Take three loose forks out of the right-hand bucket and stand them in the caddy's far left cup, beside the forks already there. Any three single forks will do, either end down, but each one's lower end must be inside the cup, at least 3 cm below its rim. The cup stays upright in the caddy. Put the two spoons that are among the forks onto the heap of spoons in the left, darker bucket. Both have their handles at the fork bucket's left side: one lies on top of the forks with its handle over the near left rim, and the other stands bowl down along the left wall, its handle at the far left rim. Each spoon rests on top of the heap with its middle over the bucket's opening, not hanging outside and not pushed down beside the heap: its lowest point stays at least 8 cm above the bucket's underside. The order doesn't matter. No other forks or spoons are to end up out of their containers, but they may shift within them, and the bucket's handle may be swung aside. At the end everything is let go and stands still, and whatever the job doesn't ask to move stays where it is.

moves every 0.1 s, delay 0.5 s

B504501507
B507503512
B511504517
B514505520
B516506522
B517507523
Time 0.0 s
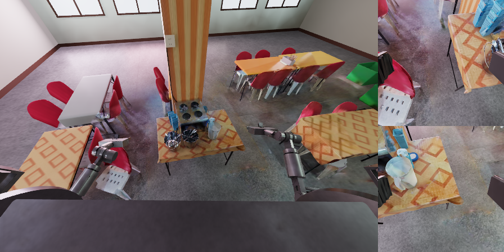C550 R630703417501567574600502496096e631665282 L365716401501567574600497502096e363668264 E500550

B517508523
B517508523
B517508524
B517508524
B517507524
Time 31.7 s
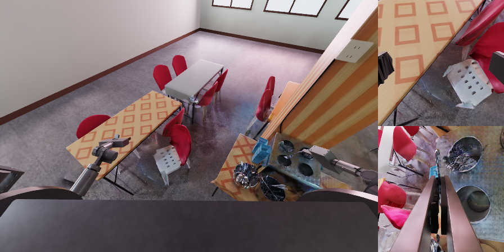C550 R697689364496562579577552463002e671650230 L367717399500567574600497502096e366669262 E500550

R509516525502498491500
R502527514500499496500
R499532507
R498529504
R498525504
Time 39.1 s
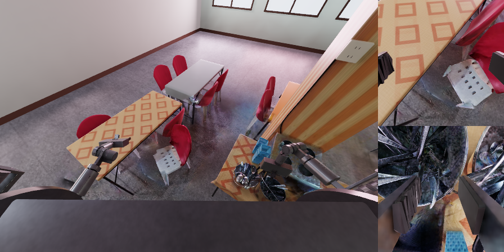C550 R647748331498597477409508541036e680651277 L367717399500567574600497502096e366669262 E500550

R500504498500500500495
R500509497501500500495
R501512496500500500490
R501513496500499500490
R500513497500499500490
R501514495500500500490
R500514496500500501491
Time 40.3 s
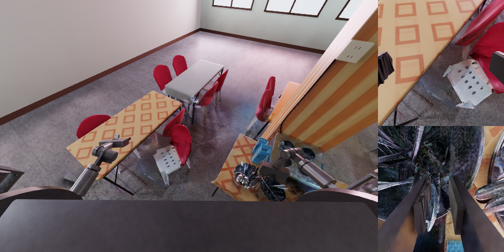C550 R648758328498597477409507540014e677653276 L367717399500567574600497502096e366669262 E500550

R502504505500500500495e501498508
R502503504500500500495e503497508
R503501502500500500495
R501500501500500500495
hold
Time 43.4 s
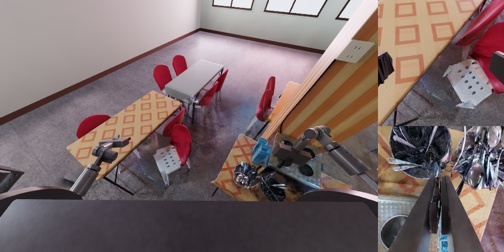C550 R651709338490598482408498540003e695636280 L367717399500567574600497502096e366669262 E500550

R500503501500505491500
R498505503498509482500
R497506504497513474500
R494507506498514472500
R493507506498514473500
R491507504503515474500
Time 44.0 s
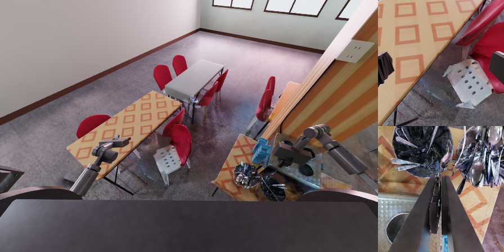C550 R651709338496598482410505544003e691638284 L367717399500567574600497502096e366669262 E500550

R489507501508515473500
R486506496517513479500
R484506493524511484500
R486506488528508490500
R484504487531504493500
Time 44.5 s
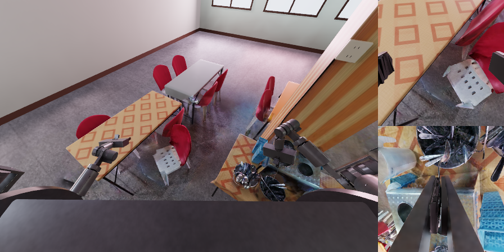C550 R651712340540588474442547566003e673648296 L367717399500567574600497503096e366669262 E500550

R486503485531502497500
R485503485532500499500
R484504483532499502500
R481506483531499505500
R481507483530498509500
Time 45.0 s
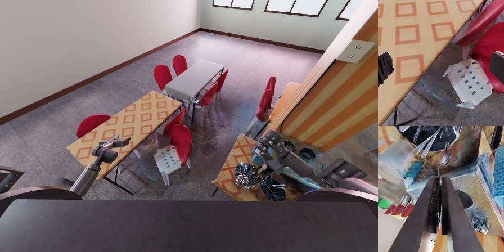C550 R643715336562579503470521593003e664656289 L368717400500567574600497502096e366669262 E500550

R480509483528497513500
R480512482525496517500
R478513484523494521500e519490458
R480514485519493524500e523486461
R481516483516492526500
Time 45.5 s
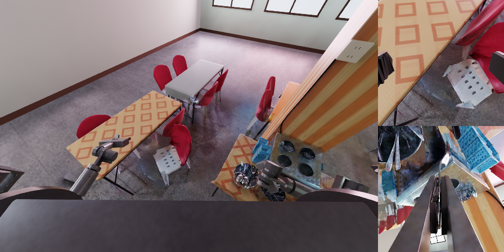C550 R633716329556566550471459586003e668659268 L367717399500567574600497502096e366669262 E500550

R480518487515491526500
R480520488514490526500
R483526489513491523500e499496473
R485531490511492519500e485505472
R493530491505497510500
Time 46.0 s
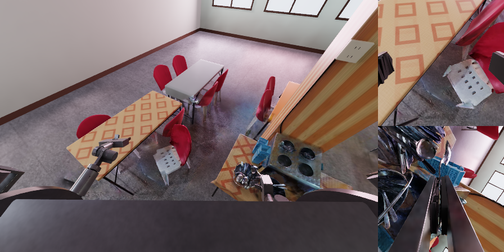C550 R621723322522554582493418556003e676655249 L367717399500567574600497502096e366669262 E500550

R498528497
R499521500
R499517500e485505484
R499514500e485503480
R501513498
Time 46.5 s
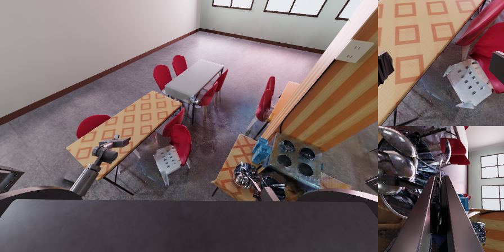C550 R613737318492537593519409538003e677653239 L368717400501567574600497502096e366669262 E500550

R500507500
hold
hold
hold
R499500500500499500524
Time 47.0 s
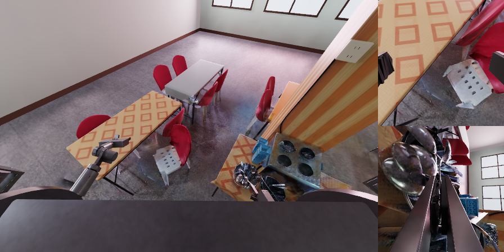C550 R613746318492537593519409538003e670656236 L367717399500567574600497502096e366669262 E500550

R500500500500500500524
R500500500500500500507
hold
hold
hold
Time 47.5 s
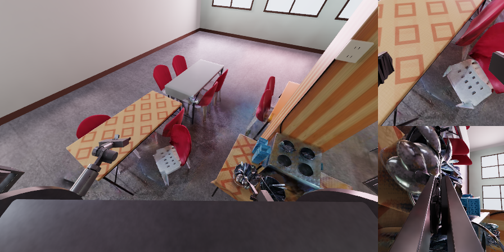C550 R612746318491537593519409538019e669657236 L367717399500567574600497502096e366669262 E500550

hold
hold
hold
hold
R501496495
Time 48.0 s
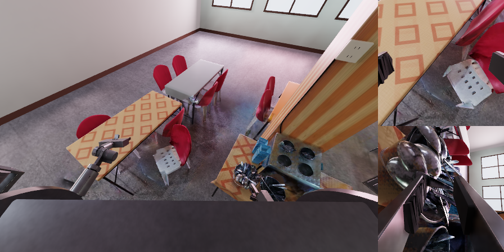C550 R612746318491537593519410538027e669657236 L367717399500567574600497502096e366669262 E500550

R502492489
R504483486
R505474484e514485479
R510466490502506502500e510486477
R514460497503512504500
R514472499506520508500
R517483499510528512500
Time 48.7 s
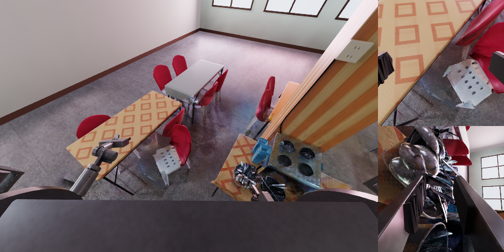C550 R613742314491537593519409538027e671655232 L367717399500567574600497502096e366669262 E500550

R513490498510528513500
R513493499510528513500
R513494499510529513500
R513495498510529513500
R513496498510529513500
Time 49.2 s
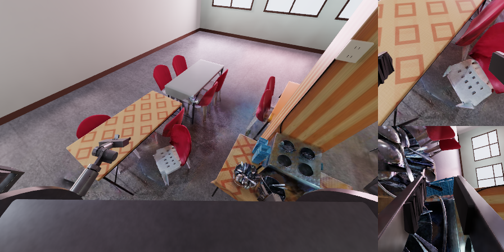C550 R621726312516527595539410519027e667653224 L367717399500567574600497502096e366669262 E500550

R513496498510529512500
R513497499511528512500
R513498499511529513500
R513498498510530513500
R513498498510529512500
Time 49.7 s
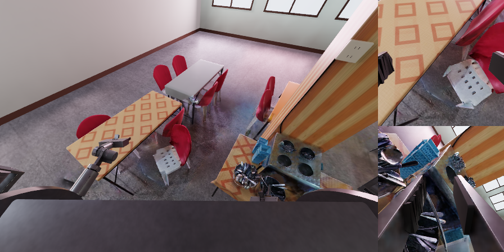C550 R629722310561519577558423474027e642662223 L367717399500567574600497502096e366669262 E500550

R513499498511528511500
R513499498511529511500
R513499498512530511500
R513500499512530511500
R513501499511530511500
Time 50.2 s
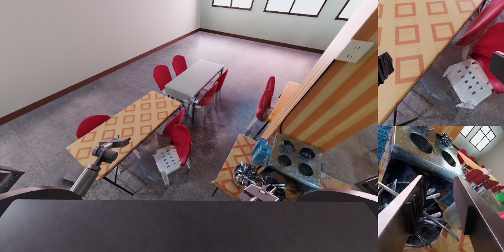C550 R637721309589525538545446429027e624666233 L367717399500567574600497502096e366669262 E500550

R514501498512530510500
R514502498512530509500
R513503498511530509500
R507501499506517505500
R502500501502503501500
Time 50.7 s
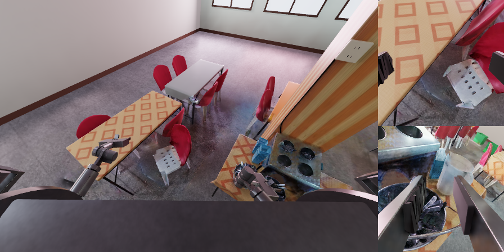C550 R643722305591541492505470405026e613670244 L366718398501567574600497502096e365670261 E500550

hold
hold
hold
R506502499505514503500
R511503498510527507500
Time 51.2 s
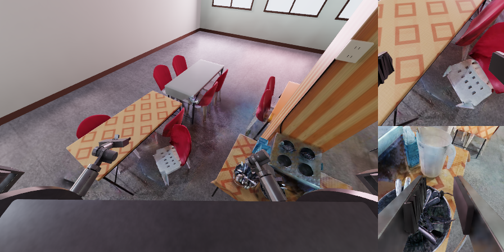C550 R648723305578554467472483406026e612670255 L366718398501567574600497502096e365670261 E500550

R513503499511530508500
R513504498511530507500
R513505499511530506500
R513505499511531507500
R513505499511531506500
R513506499511531506500
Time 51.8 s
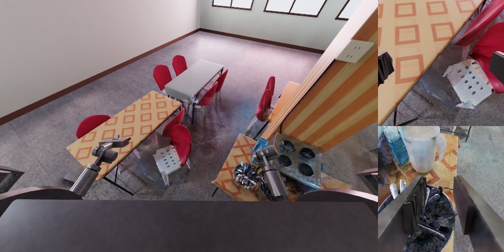C550 R652724304559565452444490418026e613670261 L366718398501567574600497502096e365670261 E500550

R513507499511531506500
R513507499510532505500
R513507499510532505500
R513508500510531505500
R513508500510531505500
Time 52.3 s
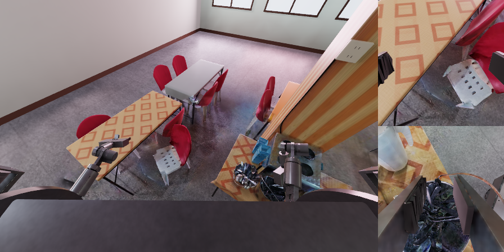C550 R659727303518581444408494462026e618669270 L366718398501567574600497502096e365670261 E500550

R513508500510532505500
R513510500510532505500
R512510500510532505500
R512511500510532505500
R512512501509531505500
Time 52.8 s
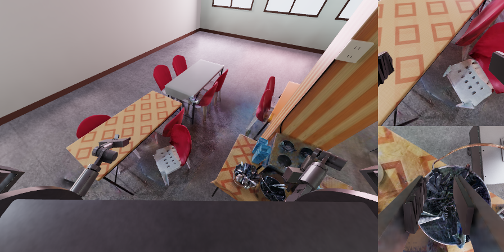C550 R665731303480591463403486520026e623667276 L366718398501567574600497502096e365670261 E500550

R510516502509532505500
R509519502510532505500
R500528504507521504500
R492536506503511502500
R491526505501505501500
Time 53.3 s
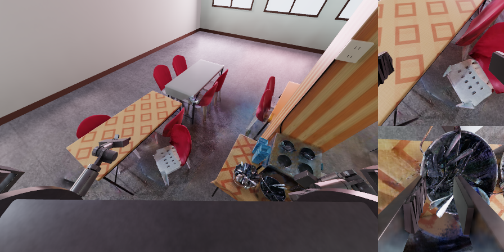C550 R674736305459591500433470568026e627665281 L367717399500567574600497502096e366669262 E500550

R493516503
R497508502
hold
hold
hold
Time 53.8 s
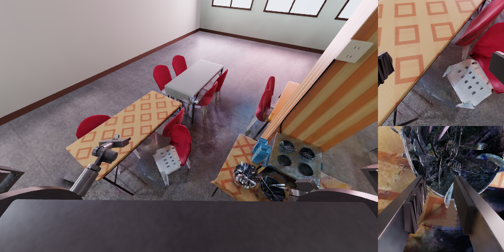C550 R673751306459588524461459582026e626666282 L367718398501567574600497502096e365670261 E500550

R498501500501501500495
R497503500501502501495
R496504500500503501490
R496504500500504501490
R496505500500503501492
R496506501500502501495
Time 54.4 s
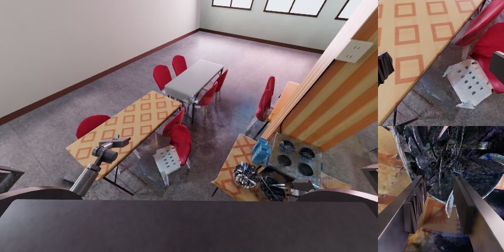C550 R671753306459588525461459582024e625666282 L367718398501567574600497502096e365670261 E500550

R492513504
R490520506
R489522507
R488522507e499498506
R490517506e499498506
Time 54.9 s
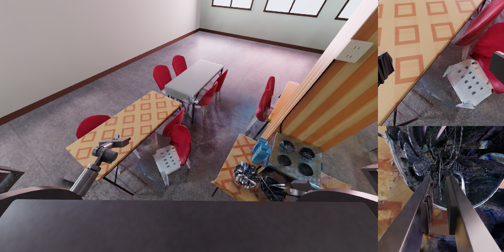C550 R669756306459587527467458584010e624666282 L367718398501567574600497502096e365670261 E500550

R493513506
R495511504
R495510503
R497505501500500500495
R500501500500500500495
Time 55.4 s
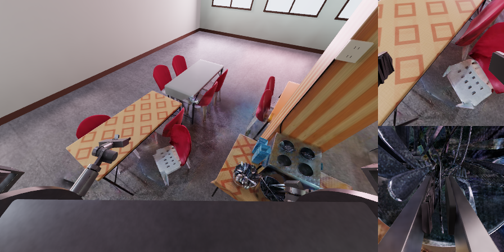C550 R664767310458587527467458584010e623666283 L366718398501567574600497502096e365670261 E500550

R500500500500500500496
hold
hold
hold
hold
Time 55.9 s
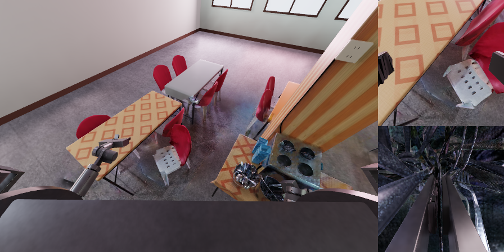C550 R662771311458587527467458584003e623666284 L367718398501567574600497502096e365670261 E500550

R500494500500501500505
R499489499
R501485501499502497500
R503482502499503495500
R507481505498503494500
R513482507497504493500e484493519
R519478506497504492500e489492522
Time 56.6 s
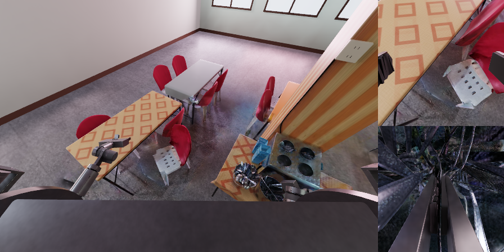C550 R662768311459587528468458585003e621665285 L367718398501567574600497502096e365670261 E500550

R523474503497504493500
R519468501498503498500
R515463499498503502500
R509459497499503507500e520492522
R503457497501503511500e527491524
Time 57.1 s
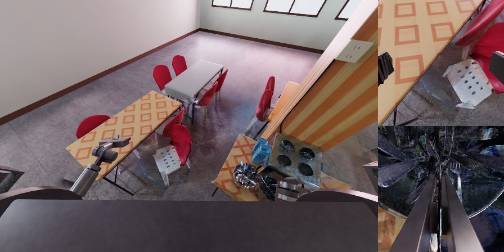C550 R668758313472592526469466589003e614663291 L366718398501567574600497502096e365670261 E500550

R503469500501503508500
R502481499501502504500
R501491499
Re503498505
Re502498505
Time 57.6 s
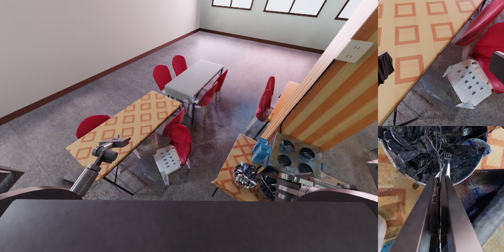C550 R673737312465590525477466591003e619660298 L366718398501567574600497502096e365670261 E500550

hold
hold
hold
R503497504502498500500
R506493508504496499500
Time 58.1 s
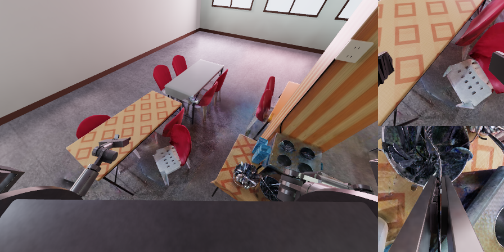C550 R674732311462589527480464591003e623658302 L367718398501567574600497502096e365670261 E500550

R513484517508492496500
R518476524512488494500
R524468532516484493500
R529462539519481492500
R531460541520481491500
R531459542520481490500
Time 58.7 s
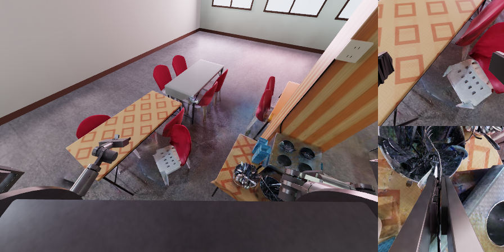C550 R677728316463588530472458587003e627658303 L367718398501567574600497502096e365670261 E500550

R530461543518480489500
R528461546516480489500
R526462549514481488500
R524464550512481486500
R520466553509481484500
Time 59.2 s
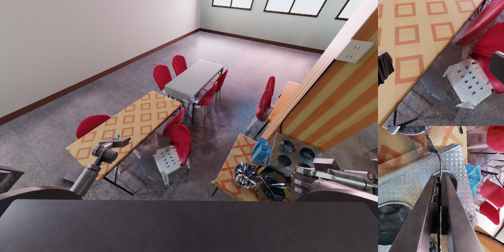C550 R692708337462580547439440552003e640654305 L367718398501567574600497502096e365670261 E500550

R518467555507482482500
R515472555505483482500
R513476554504484482500
R510491547503487484500
R507505539503489487500
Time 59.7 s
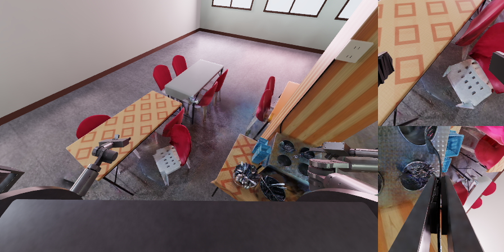C550 R705688364463577552413452509003e655645311 L367718398501567574600497502096e365670261 E500550

R500522521502494494500
R497535506
R495533501
R496527500
R497525501
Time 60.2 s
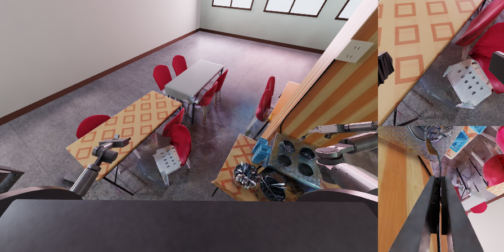C550 R711681391474583549404482480003e660637318 L367718398501567574600497502096e365670261 E500550

R497524501
R497524500
R497524501
R497524501
R497523501
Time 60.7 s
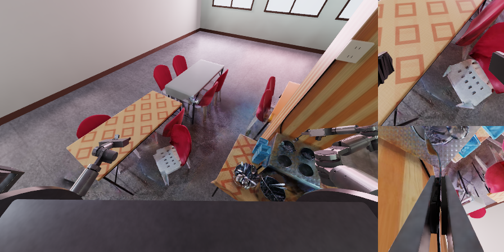C550 R710697393475583549404483480003e659640316 L367718398501567574600497502096e365670261 E500550

R498523502
R498522502
R498521502
R498521502
R498521502
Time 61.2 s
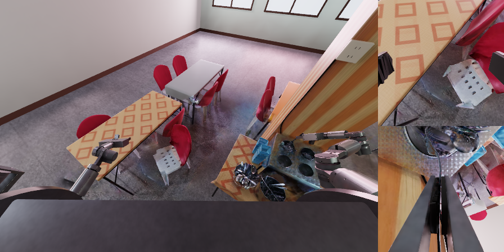C550 R708710393475583549404483480003e660641314 L367718398501567574600497502096e365670261 E500550

R498521503
R499518503
R500514502
R500507500
hold
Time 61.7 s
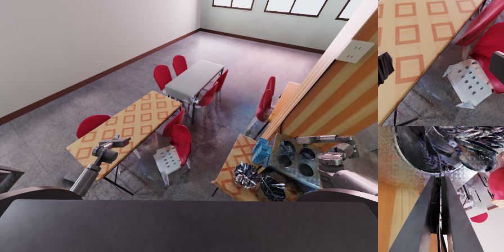C550 R707722395475583549404483480003e662642311 L367718398501567574600497502096e365670261 E500550

hold
hold
R500500500500500500520
R500500500500500500520
R500500500500500500506
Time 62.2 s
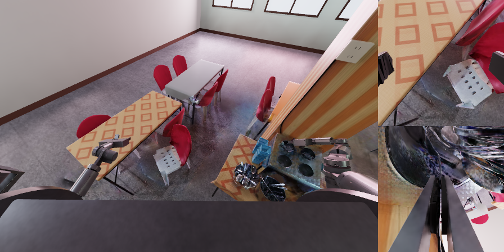C550 R707728396475583549404483480003e666641310 L367718398501567574600497502096e365670261 E500550

hold
hold
hold
hold
hold
